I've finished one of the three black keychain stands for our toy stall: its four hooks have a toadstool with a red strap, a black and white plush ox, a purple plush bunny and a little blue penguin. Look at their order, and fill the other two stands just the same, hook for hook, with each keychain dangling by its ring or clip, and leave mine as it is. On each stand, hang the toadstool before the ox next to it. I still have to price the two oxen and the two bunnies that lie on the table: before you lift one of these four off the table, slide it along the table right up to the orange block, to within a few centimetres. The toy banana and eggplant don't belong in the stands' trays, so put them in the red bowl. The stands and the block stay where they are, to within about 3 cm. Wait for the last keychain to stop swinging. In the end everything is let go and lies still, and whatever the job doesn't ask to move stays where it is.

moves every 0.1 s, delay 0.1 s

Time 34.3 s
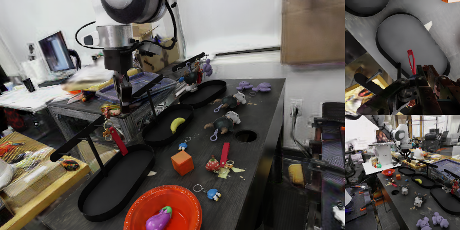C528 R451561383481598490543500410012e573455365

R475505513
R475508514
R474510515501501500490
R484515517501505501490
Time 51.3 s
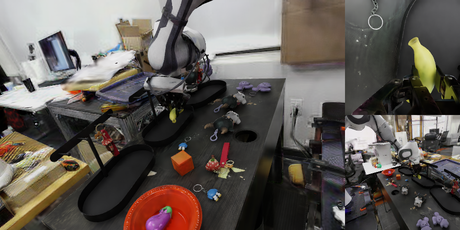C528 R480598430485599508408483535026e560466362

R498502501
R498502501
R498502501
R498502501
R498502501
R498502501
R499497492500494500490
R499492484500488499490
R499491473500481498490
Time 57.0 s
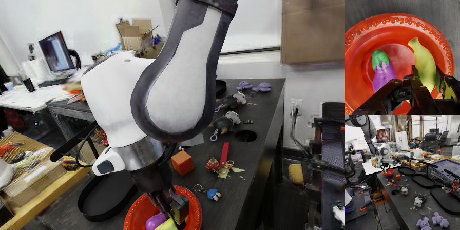C528 R480603318514598487567481428026e559462346

R486511498499499504490
R486511498499499504490
R486511499499499504490
R486508499499499503490
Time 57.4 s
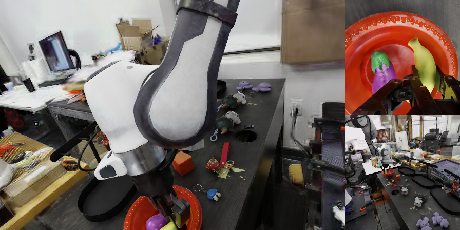C528 R480606318513598487568481429026e558463347

R486505499499499503490
R486503499499499504490
R487501499499499504490
R488501499499499504490
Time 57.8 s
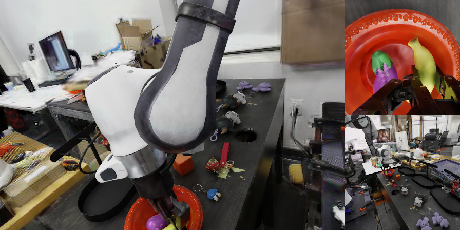C528 R479607318513598487567481429026e557465347

R490501499499499503490
R493501499
R496501499
R498501499
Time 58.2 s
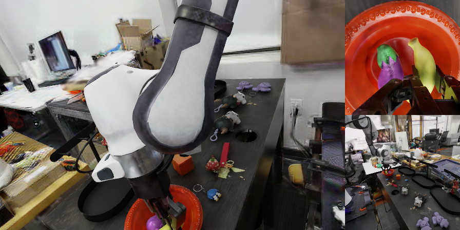C528 R477607318511598486569483429026e557465347

hold
hold
hold
hold
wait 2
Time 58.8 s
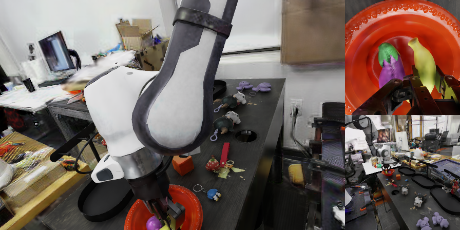C528 R476608318510598486569483429026e556466347

hold
hold
hold
R501499500500500500515
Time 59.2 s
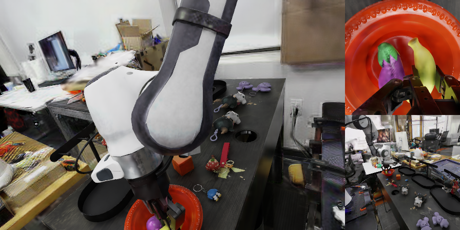C528 R476608318510598486569483429026e556466347

R501499500500500500515
R501499500500500500516
R501499500500500500509
hold
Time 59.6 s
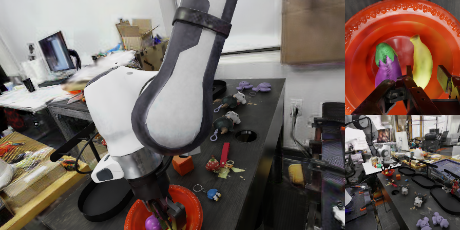C528 R476608317510598486568482429041e556465347

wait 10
R501491500
R501483500
R503467501
R507454502
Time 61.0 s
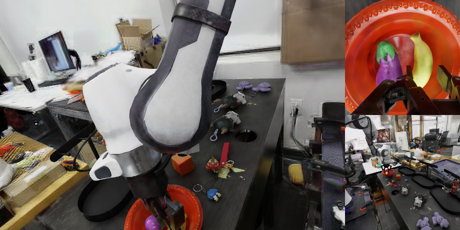C528 R475606318509599485568483429041e557464346

R519455511502505498500
R530460521503510498500
R541475531504515498500
R547487537505519498500
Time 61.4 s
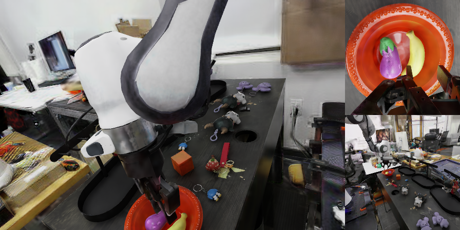C528 R477594320507599486565485426041e564457345

R542495533505518499500
R539500533505519500500
R537502533505521501500
R529501526504517501500
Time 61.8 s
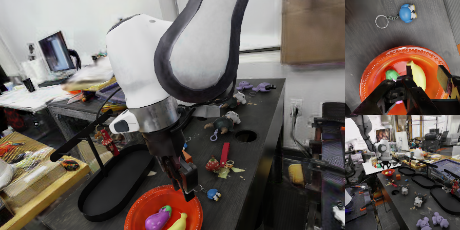C528 R487593330507599490552488415041e571450346

R526505528505519501500
R522509530505521501500
R516517532506523502500
R510522531506522502500
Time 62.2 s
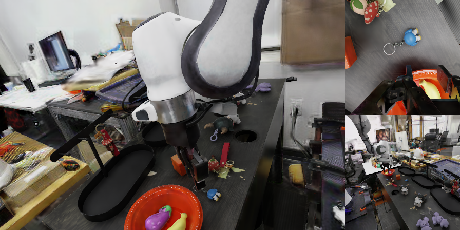C528 R494595338504600492535491407041e575448346

R505522523505518501500
R499522515504514501500
R494523510504511500500
R492523508503509500500
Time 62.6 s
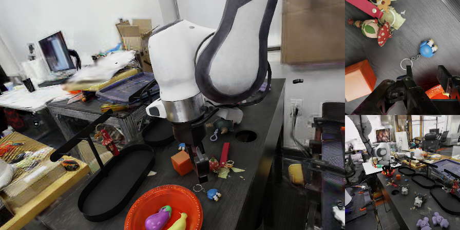C528 R496599346501600496518496402041e574449347

R491521506503507500500
R490519506503506500500
R489517506503505500500
R489516506502505500500
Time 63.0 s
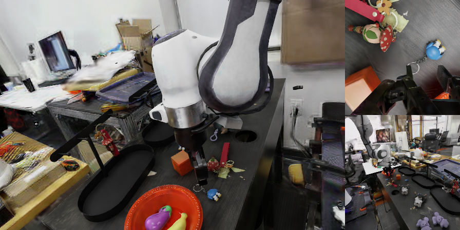C528 R496603348501600497512497401041e571450346

R489516505502504500500
R489517505502504500500
R491515504502503500500
R492512502
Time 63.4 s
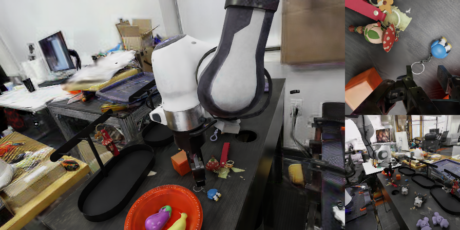C528 R495606349500600498507498400041e569452346

R493510501
R493508501
R493508501
R494508501
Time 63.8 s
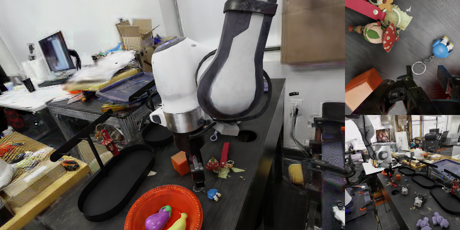C528 R494606349500600499506499400041e568453346

R495508501
R497506500
R498503500
hold
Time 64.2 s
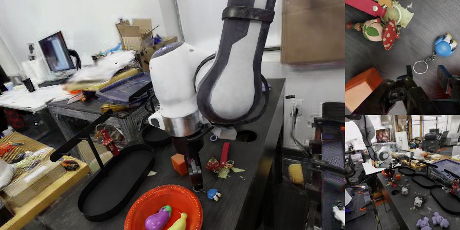C528 R493608350500600500506500400041e566454347

hold
R500498500
R501498500
R501498500
R502498500
R502498500
R502498500
R502498500
R502498500
R502501501500496500500
R502503501500492500500
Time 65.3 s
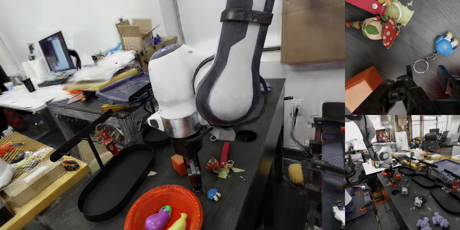C528 R492609350500600500506500400041e566455347

R502507501500491500500
R502510501500493500500
R502512501499495500500
R501514501499497500500
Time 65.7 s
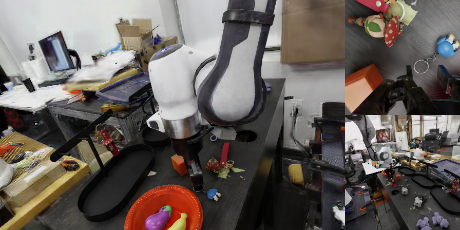C528 R493609350500600501511501401041e566455347

R500514501
R499513501
R499511502
R498510502
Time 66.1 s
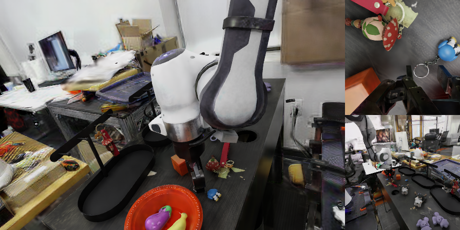C528 R493611350501600500512500401041e565456347

R497510502
R497510501
R497510501
R497509501
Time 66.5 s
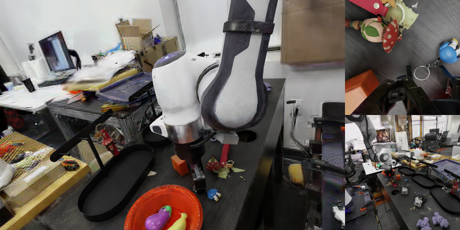C528 R494612350501600500512500401041e564457347

R496508501
R497507501
R497507501
R497507501
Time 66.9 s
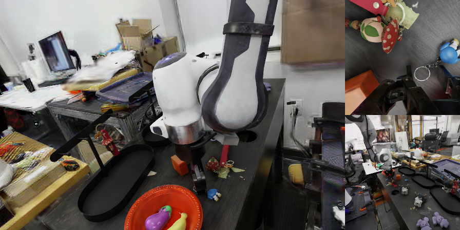C528 R494613350500600500513500401041e563457347

R497505501
R498503501
R499502501
hold
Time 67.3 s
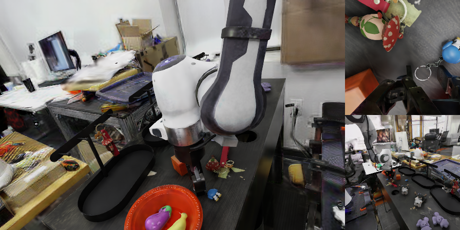C528 R493614350500600500514500401041e563458348

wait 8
R501501500
R501500500
R501500500500500500460
R501500500500500500460
R501500500500500500461
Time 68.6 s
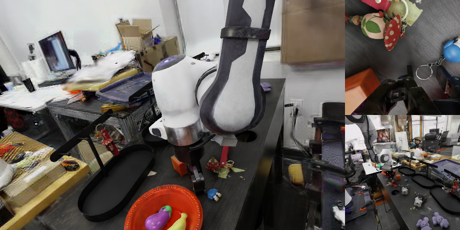C528 R492614350500600500514500401034e563458348

R503498499500500499472
R503498500500500499477
R503498500500500499477
R503498500500500499477
R503498500
R503498499
R503498499
R503498499
R504492500
R504486500
R505476500500501501490
R506465499500502502490
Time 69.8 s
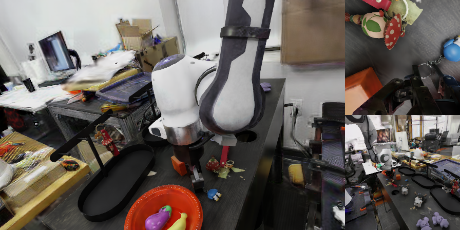C528 R492614350500600500514500401023e563458348

R507452497500507507490
R509443496501511512490
R509436493501515516490
R509433491500517519490
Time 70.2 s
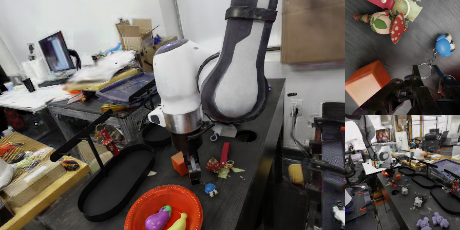C528 R491605351494600501508501400023e568453347

R505434489500516520490
R500435487499515520490
R487442486499510519490
R476448485500506518490
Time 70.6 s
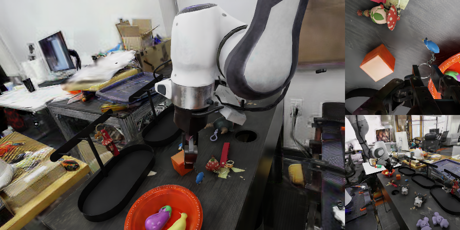C528 R489590350476597503495502400023e579445344

R467456487500503516490
R462463488500501515490
R469472490500501512490
R464475491500501512490
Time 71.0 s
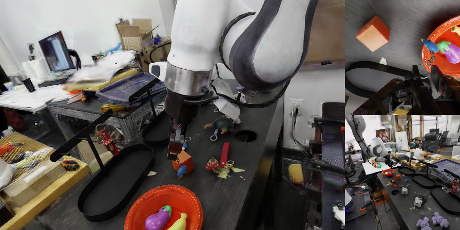C528 R481580348462593504492501400023e583442341

R458477491500501512490
R463482491500500510490
R458484490500500511490
R454484490500500512490
